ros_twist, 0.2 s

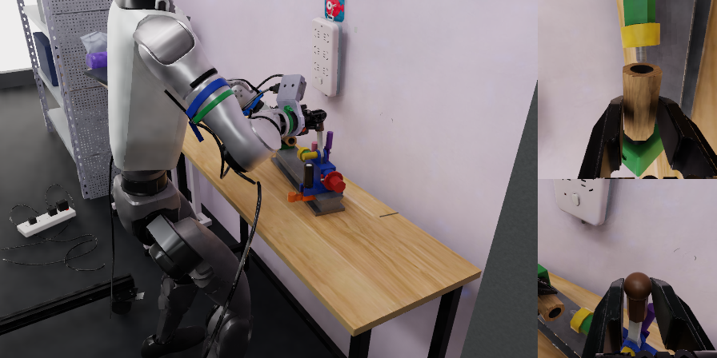R 330 24 200, 86 49 -15, 52 -82 24, 23. L 306 139 102, 70 -20 -69, -70 -1 -71, 26. Camera -87 -875 585, 28 83 -48, 95 -32 0

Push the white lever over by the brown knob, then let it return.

right_twist: {linear: {x: 0.001, y: -0.003, z: -0.001}, angular: {x: 0.00, y: 0.01, z: 0.00}}
right_gripper: {position: 0.000}
left_twist: {linear: {x: 0.010, y: 0.004, z: -0.009}, angular: {x: -0.02, y: 0.01, z: -0.01}}
left_gripper: {position: 0.000}
